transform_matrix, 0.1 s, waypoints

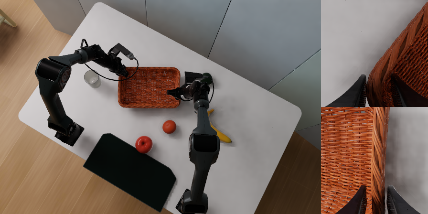R 384 -27 54, -2 38 -93, 47 -81 -34, 23. L 354 252 55, 16 -39 -91, -23 -91 35, 25. Camera 34 -137 1391, 19 11 -98, 50 -86 0
right matrix: 0.881 0.473 -0.024 0.384 0.446 -0.812 0.376 -0.027 0.158 -0.342 -0.926 0.054; gripper: 0.023
left matrix: 0.959 -0.235 0.156 0.354 -0.158 -0.906 -0.392 0.252 0.234 0.351 -0.907 0.055; gripper: 0.025

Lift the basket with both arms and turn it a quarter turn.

right matrix: 0.886 0.463 -0.023 0.384 0.438 -0.821 0.366 -0.027 0.151 -0.334 -0.930 0.055; gripper: 0.012
left matrix: 0.958 -0.241 0.155 0.354 -0.165 -0.906 -0.391 0.252 0.235 0.349 -0.907 0.056; gripper: 0.014
